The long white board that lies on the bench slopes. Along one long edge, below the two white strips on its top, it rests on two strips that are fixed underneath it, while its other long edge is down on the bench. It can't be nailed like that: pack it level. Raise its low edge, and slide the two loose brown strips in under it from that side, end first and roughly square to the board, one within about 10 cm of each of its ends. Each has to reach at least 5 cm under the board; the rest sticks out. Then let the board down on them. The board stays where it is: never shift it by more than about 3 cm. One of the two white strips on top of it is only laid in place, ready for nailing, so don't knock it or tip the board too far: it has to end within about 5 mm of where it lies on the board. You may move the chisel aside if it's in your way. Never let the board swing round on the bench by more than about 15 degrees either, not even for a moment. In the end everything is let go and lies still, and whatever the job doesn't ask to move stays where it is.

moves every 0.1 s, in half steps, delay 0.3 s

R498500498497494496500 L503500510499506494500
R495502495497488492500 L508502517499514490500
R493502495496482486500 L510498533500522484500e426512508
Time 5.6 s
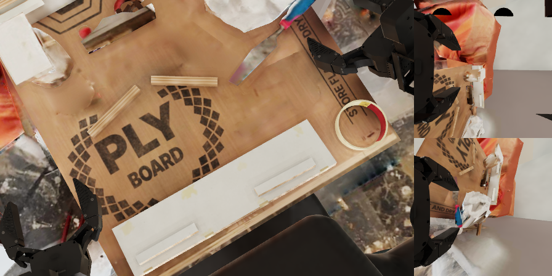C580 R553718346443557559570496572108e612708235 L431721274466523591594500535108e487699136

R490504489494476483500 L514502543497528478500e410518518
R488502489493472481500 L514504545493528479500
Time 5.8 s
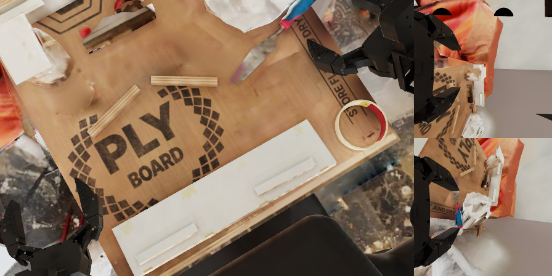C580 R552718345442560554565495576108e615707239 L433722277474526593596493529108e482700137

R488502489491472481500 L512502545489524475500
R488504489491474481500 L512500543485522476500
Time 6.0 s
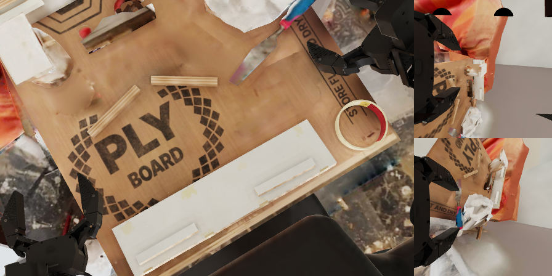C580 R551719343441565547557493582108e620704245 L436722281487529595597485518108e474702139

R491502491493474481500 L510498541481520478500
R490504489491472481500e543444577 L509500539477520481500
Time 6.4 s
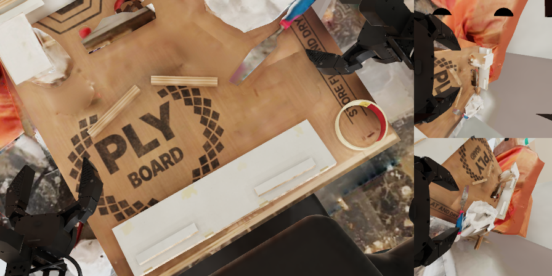C580 R549719341442574534542492590108e628697259 L440724288507540591595469507108e460707149

R492504485491472481500 L507500537475526493500
R494502487491472481500 L510504533476528501500
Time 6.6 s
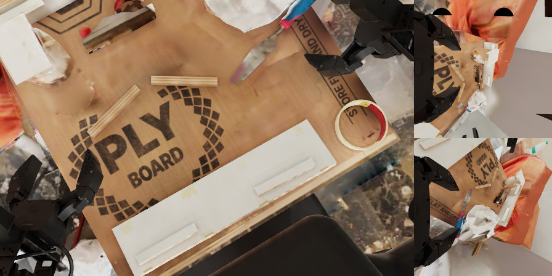C580 R548720340444579525533493594108e632691266 L443725291518548586593462502108e452709159

R492502485491472481500 L508502533479530507500e398450580
R494504487492474483500 L514504526480532513500e398434566
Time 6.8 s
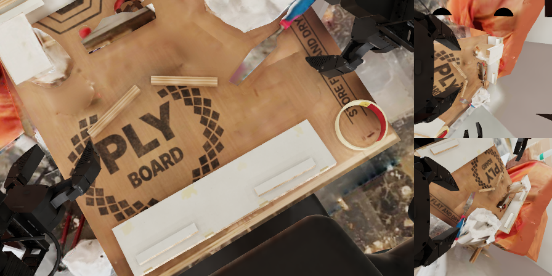C580 R547720338447583517523495597108e634685273 L444726294528555579591459497108e443709169

R494504483490474483500 L505510522480530519500
R494504483490472483500 L513508518482532519500
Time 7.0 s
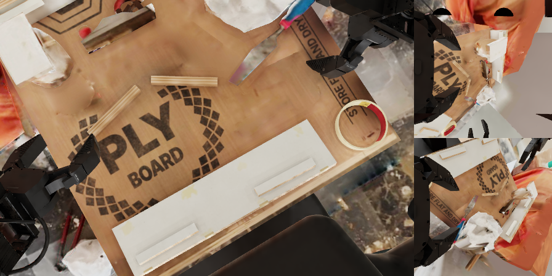C580 R546721336453588507510498599108e635678281 L446726297536563569591461488108e431703179

R494502483492472483500 L512508517485530520500
R496504482490474485500 L510506515487530522500e445426560
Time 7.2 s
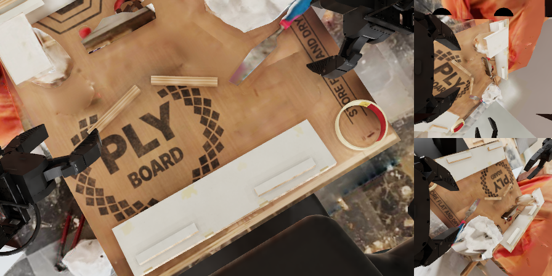C580 R545721333457590499501502600108e635672287 L447727299539570560592466480108e423697186

R497504480490474487500 L510506513487530524500e449420559
R498504482490476489500 L503508510485530526500
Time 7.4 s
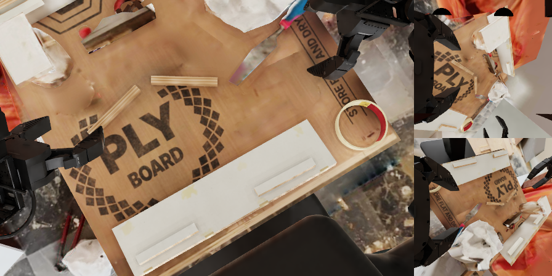C580 R545722332462592493493504600108e635668291 L448728300540574554592470474108e419692191

R497502480490478489500e484466530 L509508509485530526500
R497502476491476491500e483482524 L512508511488528528500
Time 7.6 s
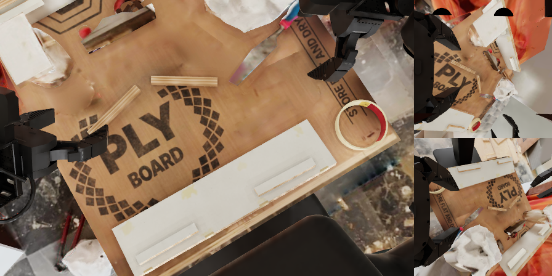C580 R544722330467593486484509598108e634662295 L449729301539580546591476465108e415686197

R496502472491472493500 L513506510488528528500
R498504482493482495500 L507502505492518517500e489448540
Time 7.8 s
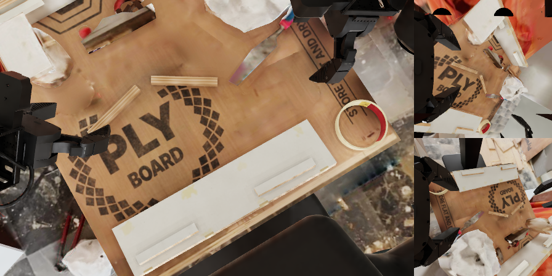C580 R544723327472594480477514596108e632659298 L450730302536586538588482457108e412679204

R496504482494488499500 L503502504495512511500e491454525
R497502480494488503500 L492506503496508513500
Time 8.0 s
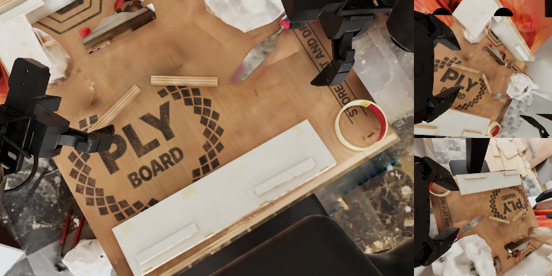C580 R544723324477594473466518592108e630659301 L452731303530591530584489448108e411673211

R499504480494490503500 L501502504496510513500
R504504483494492501500 L504502503495510509500
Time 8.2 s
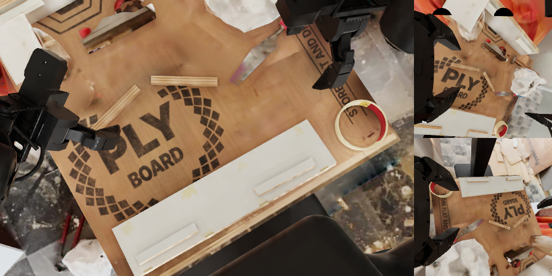C580 R543723322478593470462520590108e630659301 L451731303528592527583491445108e411669214

R502504484494492501500 L502502502495508509500
R502504488496494499500 L500502502497506506500e498466518
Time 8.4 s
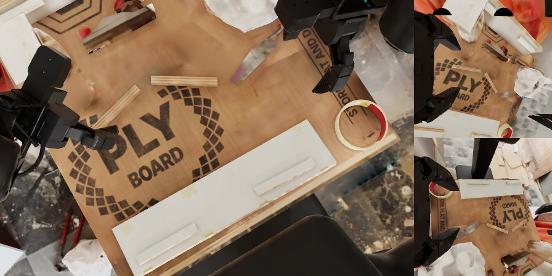C580 R543724320478592468459521589108e630659301 L452731303525594525581493442108e411667216

R503504492 L504504503494514515500e505450536
L497506508489520526500
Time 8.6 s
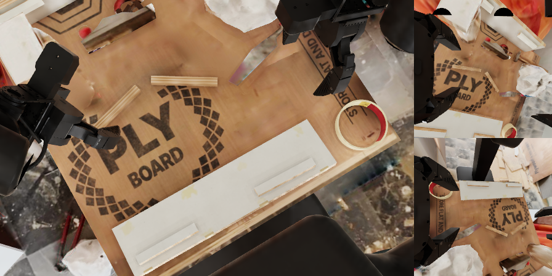C580 R543724319479592466457522587108e630659301 L452732303524594523580494440108e411665218

L507502505492516517500
L500500502497506508500
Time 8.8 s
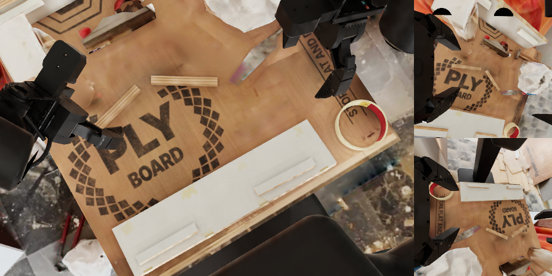C580 R544724318480591465456524587108e630659301 L452732303519596519576497436108e412660222

L496502499
L500500500
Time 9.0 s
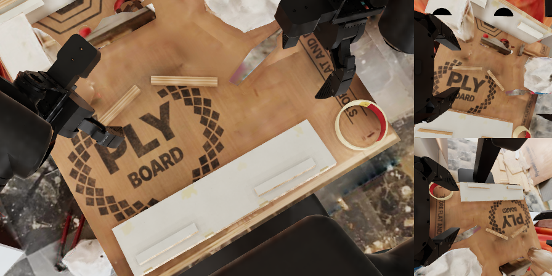C580 R544724318480591465456524587108e630659301 L453732304515598516573499432108e413658225

hold
hold
